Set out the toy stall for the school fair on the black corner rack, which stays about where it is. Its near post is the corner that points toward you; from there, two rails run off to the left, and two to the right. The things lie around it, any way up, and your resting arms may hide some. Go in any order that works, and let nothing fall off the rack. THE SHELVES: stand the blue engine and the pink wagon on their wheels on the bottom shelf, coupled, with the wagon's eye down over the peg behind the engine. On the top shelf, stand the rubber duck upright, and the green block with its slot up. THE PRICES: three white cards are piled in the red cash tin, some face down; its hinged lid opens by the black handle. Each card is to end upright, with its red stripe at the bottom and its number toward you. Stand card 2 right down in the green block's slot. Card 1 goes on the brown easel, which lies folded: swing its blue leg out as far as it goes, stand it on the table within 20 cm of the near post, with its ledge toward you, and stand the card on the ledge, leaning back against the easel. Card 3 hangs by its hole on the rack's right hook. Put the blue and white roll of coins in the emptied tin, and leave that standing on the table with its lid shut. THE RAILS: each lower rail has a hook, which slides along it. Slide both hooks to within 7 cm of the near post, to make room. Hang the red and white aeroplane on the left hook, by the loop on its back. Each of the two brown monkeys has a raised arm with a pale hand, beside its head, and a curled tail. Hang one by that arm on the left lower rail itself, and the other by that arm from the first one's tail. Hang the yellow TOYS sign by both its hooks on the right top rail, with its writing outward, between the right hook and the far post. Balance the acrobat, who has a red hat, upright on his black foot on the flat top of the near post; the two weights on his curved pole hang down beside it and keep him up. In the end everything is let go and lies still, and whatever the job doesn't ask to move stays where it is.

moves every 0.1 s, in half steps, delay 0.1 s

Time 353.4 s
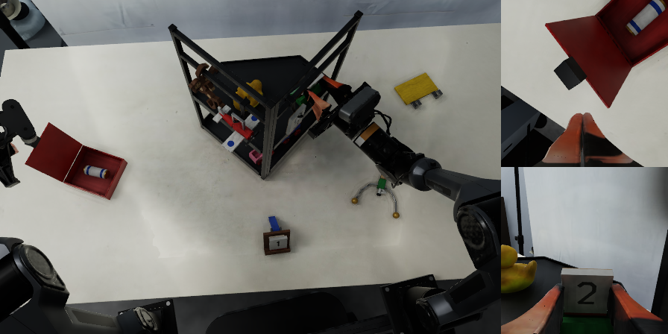C572 R535660351434502575575501566040 L380670316483595525549530418000

R501492504
R501496502
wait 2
R498502501
R496504501502502501500
R496508501
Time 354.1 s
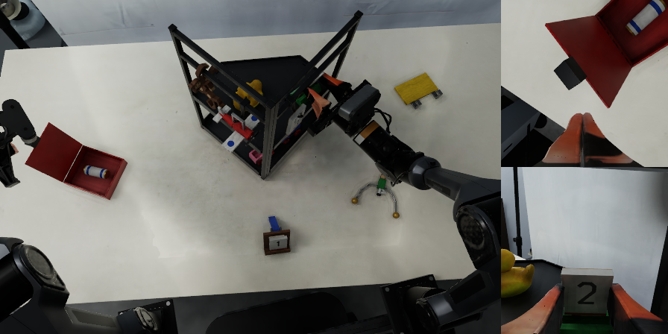C572 R535660351434501575575500566040 L380670316483595525549530418000

R498512499
R499514498
R499514496
R502512493
R503512491
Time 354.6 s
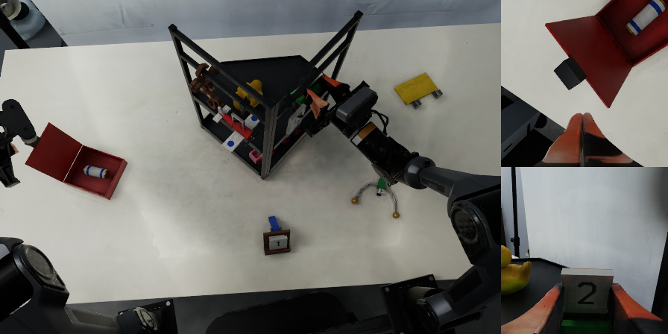C572 R535661352435499576576499565040 L380670316483595525549530418000

R505512488496500499500
R505514488493500498500
R503514491490500495500
R502514493489500493500
R500514494487500491500
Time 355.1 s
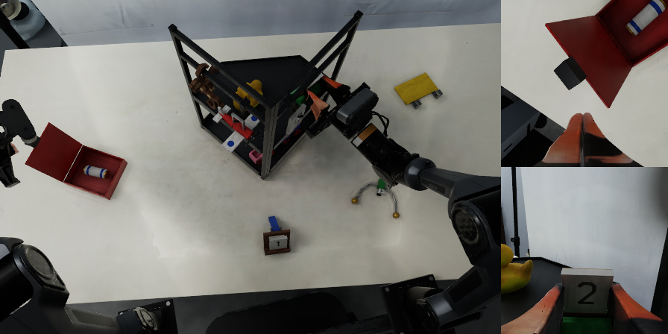C572 R535662351435501576576499565040 L380670316483595525549530418000

R498514494487498491500
R496514495486498489500
R494510495486498489500
R494504495489498491500
R497504497489498491500
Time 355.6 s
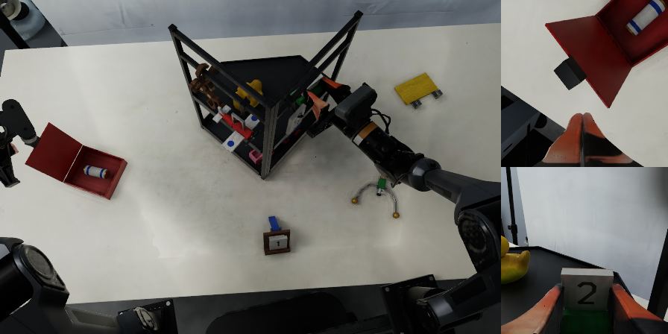C572 R535664351437511577577500564040 L380670316483595525549530418000

R495504497489498493500
R495502497491496492500
R494502495491496492500
R494502495491498492500
R494504495489498493500
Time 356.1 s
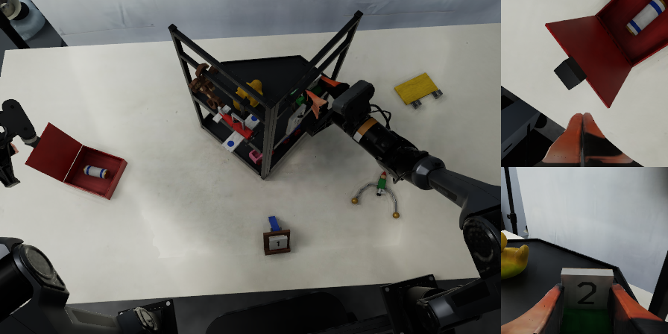C572 R535664352437519575577500564040 L380670316483595525549530418000

R495504497489498491500
R495504497489498491500
R495506497489498491500
R496506495492498494500
R496504495494498495500
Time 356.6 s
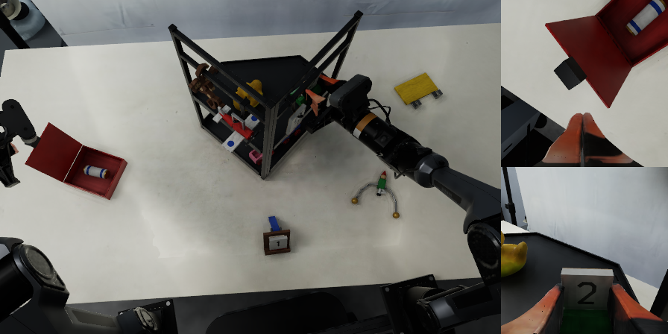C572 R535664352438526574577500564040 L380670316483595525549530418000

R498504494
R498504494
R498504494
R498504494
R499504496
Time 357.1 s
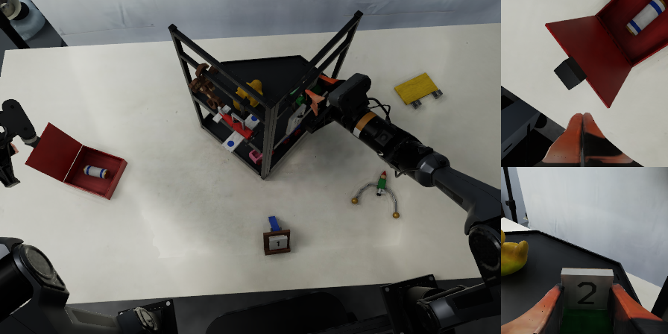C572 R534664352438527573576500565040 L380670316483595525549530418000

R499504496
R499504498
R499504498
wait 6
R499502498500500500517
R499502498500500500517
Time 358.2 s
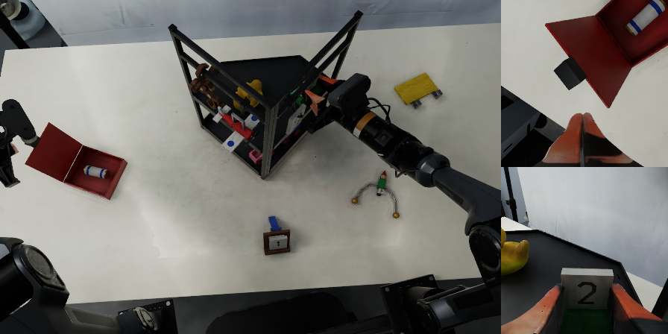C572 R534664352438528573576500565045 L380670316483595525549530418000

R500500500500500500511
R502494506
R502492506
R502492506
R507490496
R513488488
R523484479
R529484472
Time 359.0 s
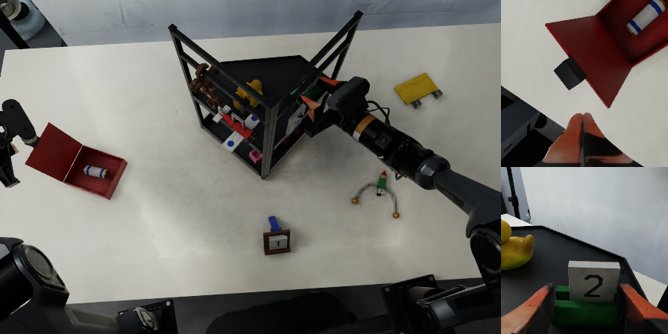C572 R535665349437529572576500565056 L380670316483595525549530418000

R525486478
R521486479
R521486481
R521486481
R520488484
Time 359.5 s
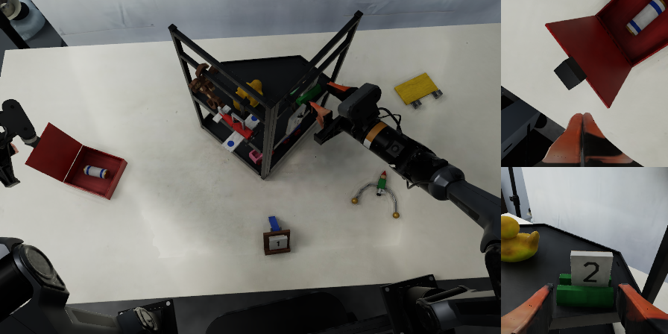C572 R539663345438529573576500565056 L380670316483595525549530418000

R516488485
R514488485
R514488485
R514490485
R512492490
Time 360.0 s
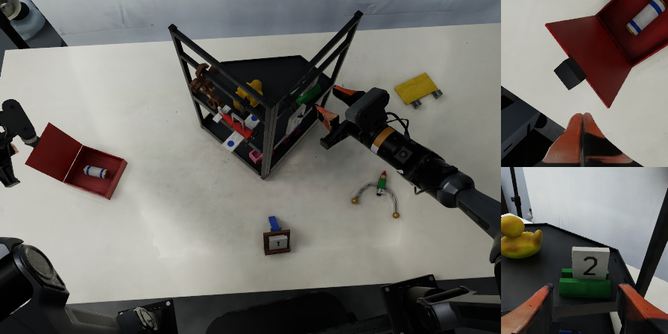C572 R541662342438529572576500565056 L380670316483595525549530418000

R509492495
R506492498
R506492498
R506494498
R506494498
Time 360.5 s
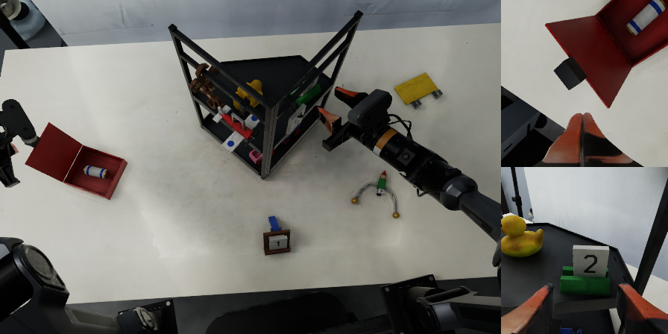C572 R542661341437529572576500565056 L380670316483595525549530418000

R504496499
hold
hold
hold
hold
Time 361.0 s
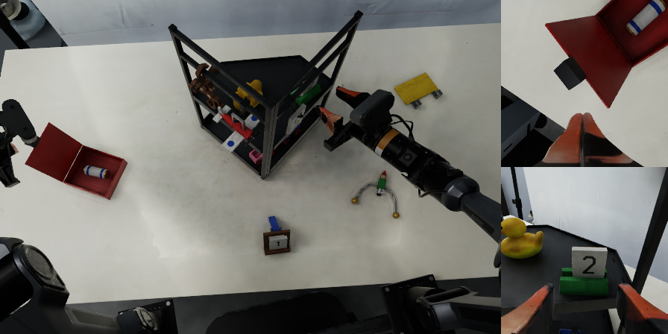C572 R542661341437528573576500565056 L380670316483595525549530418000

R524514512498502499500 L495518506
R550526521497506497500 L491536511500498500500
R550528521495504497500 L491538511
R554540521493504496500 L493540511
R559546524490504495500 L492536509
R567548528492504494500 L491536511
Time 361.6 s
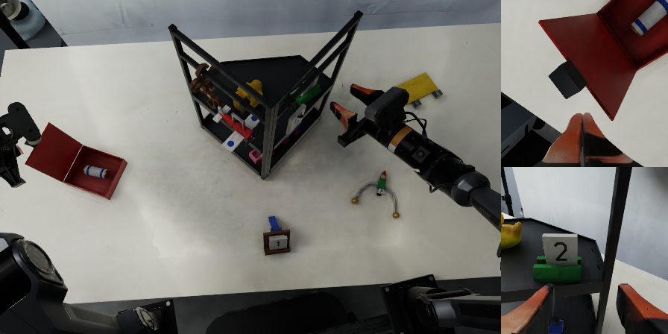C572 R553665345441531574578500562056 L379677318483595525550530419000

R551536524493504496500 L492528509
R553532524495504497495 L501522504
R557534525494504495495 L509516502
R569540529493504496500 L515514500501502502500
R553534524494502495500 L515508502
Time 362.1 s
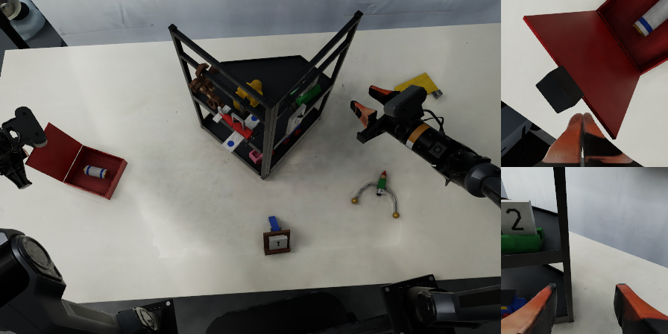C572 R567672349444536575581501559052 L379683318483596524551529419000

R554534521495502497500 L527496498503506503500
R561536521495504497500 L541486492502508501500
R572540524493504496500 L552482486501510502500
R556532521494504495500 L545484491501510502500
R556534519495504497500 L546490493502510501500
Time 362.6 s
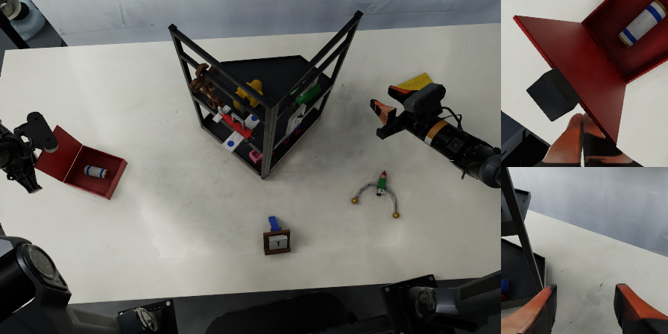C572 R580679353448540575582501557052 L386682316484595525548530417000

R560536520495504497500 L547496490503512503500
R574542524493504496500 L555498488503514503500
R558534518494502495500 L543498491501512502500
R557534516495502497495 L544502493501512502500
R561536517495502497495 L544506493503512503500
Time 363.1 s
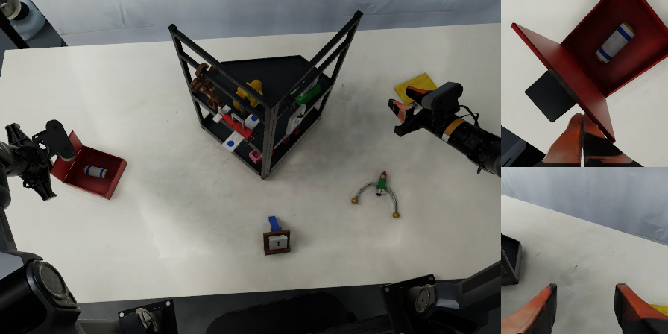C572 R592685356451543575584501554049 L394683313485595526543530415000

R573542520495504497500 L551512489503514503500
R559534516495504497500 L539508492503512503500
R558536514495504497500 L538512495502512501500
R563538516495504497500 L538518495503512503500
R574542517495504497500 L542524494503512503500
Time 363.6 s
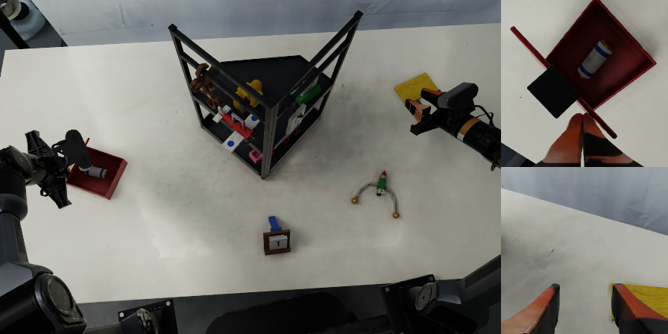C572 R605691359454546576586501552047 L402687310486595528537531413000

R558536514495504497500 L534518496503510503500
R560536511495504497500 L530520497503510503500
R564538512495504497500 L529524498505510503500
R575542515495506497500 L532532497505512503500
R560536511495504497500 L527522498502510501500
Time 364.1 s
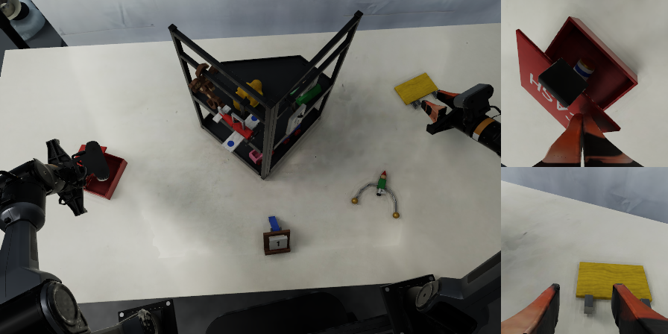C572 R619698362457549576587501549047 L408694308488595529533532411000

R559536509495504497495 L521518500503508503500
R559538509497504497495 L515516502503506503500
R562538511497504497500 L513518502503506503500
R557536508497504497500 L511516503502506501500
R538526507 L509512503
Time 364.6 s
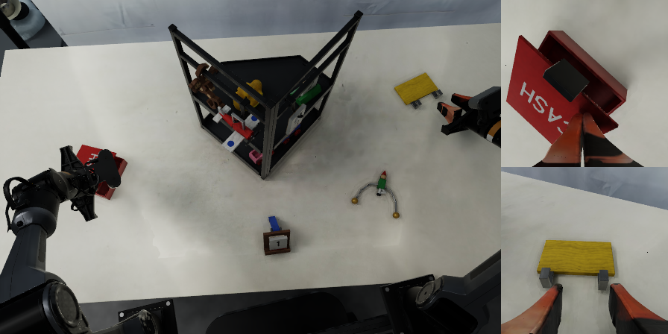C572 R632705363461551576589500546043 L411699307488594531530533411000

R518516505 L511516501
R506510505 L511524501
R501508504 L509520502
R501508504 L509520502
R501508502 L507520502
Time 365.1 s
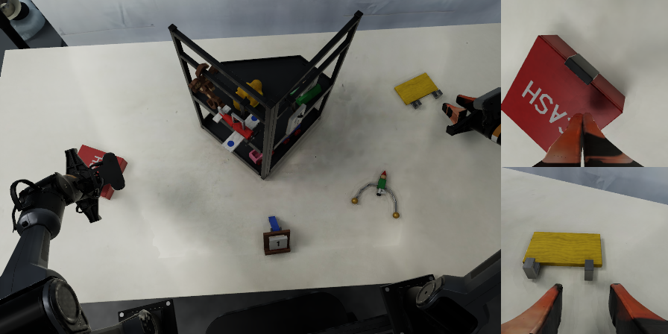C572 R634706363461552576589500546043 L412702307488594532530534411000

R501508502 L509522502
R501506502 L509522502
R501504502 L507520502
L507520502
L506516500
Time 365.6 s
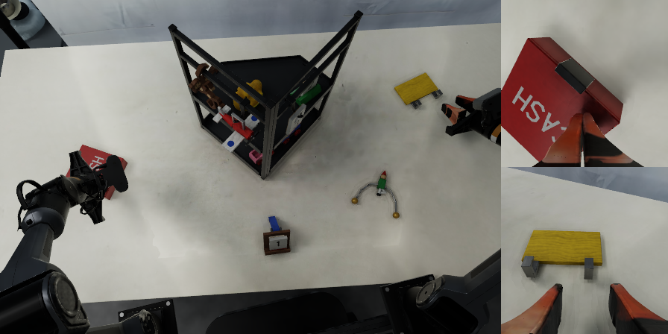C572 R634707364461552576589500546043 L412705307488594532530534411000

L506512500
L504506501
L505504503
L506504500
L504504501
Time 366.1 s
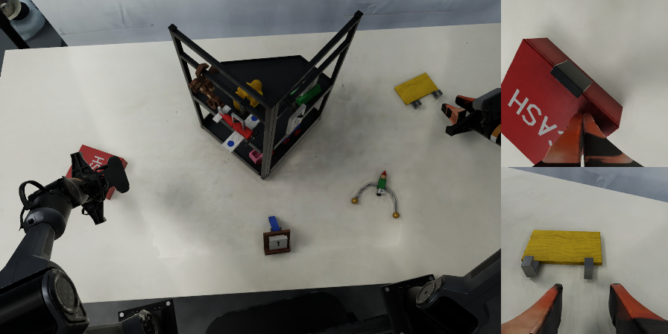C572 R634707364461552576589500546043 L413706307488594532530534411000

L504504501
L504504499
L504504499
L502504499
L502504499
L501504498
L501504498
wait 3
R494510516499502498500 L504482493500502500500
R488520535 L507462488
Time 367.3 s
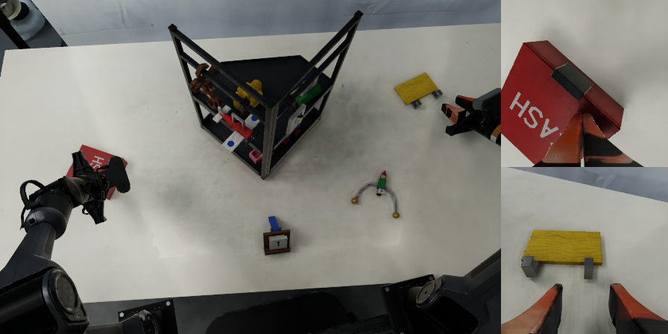C572 R634707364461552576589500546043 L413706308488594532528535410000

R484526543 L507446483
R479524542 L504434486
R481518535 L498432494505500503500
R490510522 L492444502507498504500
R494504516 L492450502507498504500
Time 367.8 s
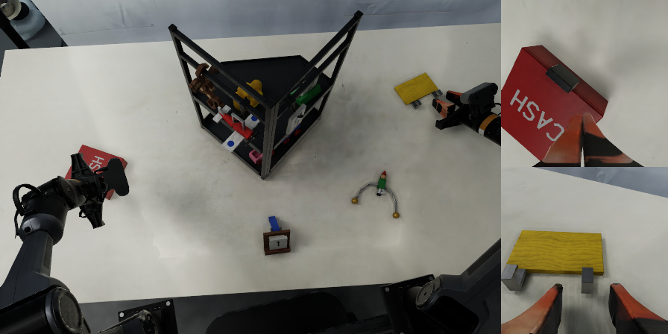C572 R631712371462553575589499546043 L416700304491595530527531409000

R496502514 L490452501506498505500
R495502512 L490452501506498505500
R493504511 L490452501507498504500
R493504511 L490454501508498506500
R495502510 L490456501508498506500
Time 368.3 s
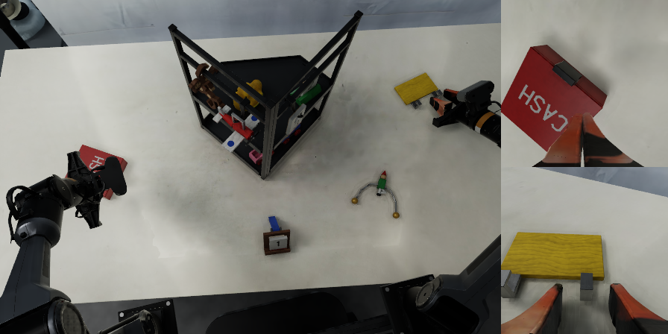C572 R630713372462553576589499546042 L416696303491595529527531409000

R495502510 L489454503507496504500
R497500509 L489458503506496505500
R496500507 L489464503506496505500
R497498505 L489470503507498504500
R497498505 L489472505507498504500
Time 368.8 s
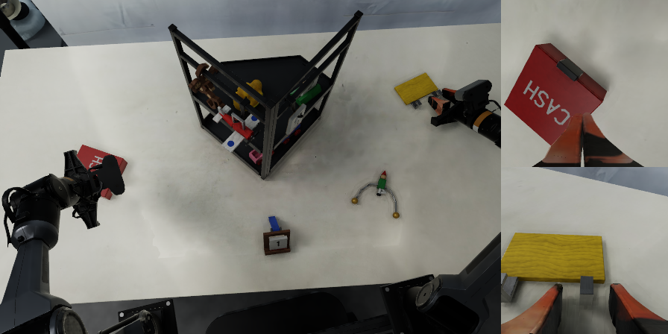C572 R630714373462553576589499546042 L416693302490595529528531409000

R497498505 L489472505507498504500
R497498505 L489474505507498504500
L491478505506498505500
L493486504
L494494502
